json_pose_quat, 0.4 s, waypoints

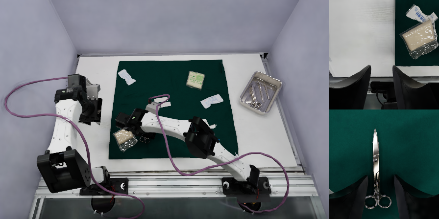R 256 116 20, 52 -23 -82, -37 -93 2, 45. L 242 346 152, 28 0 -96, 0 -100 0, 38. Camera -161 42 963, 49 0 -87, -1 -100 0
{"right": {"position": [0.256, 0.116, 0.020], "rotation": [0.067, 0.938, -0.179, 0.290], "gripper": 0.045}, "left": {"position": [0.242, 0.346, 0.152], "rotation": [0.000, -0.990, -0.001, -0.143], "gripper": 0.038}}

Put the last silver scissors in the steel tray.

{"right": {"position": [0.255, 0.124, 0.013], "rotation": [0.054, 0.943, -0.179, 0.274], "gripper": 0.000}, "left": {"rotation": [0.000, -0.990, -0.001, -0.142]}}
